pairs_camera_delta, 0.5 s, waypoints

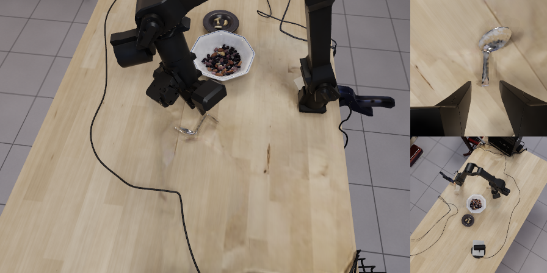R -18 -68 625, 27 64 72, -64 -44 63, 33. Camera 597, 0 -45 -89

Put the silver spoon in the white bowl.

position x=+8 y=+28 z=+33 rotation rx=+0.0 ry=+2.2 rz=+3.5 grip=+1
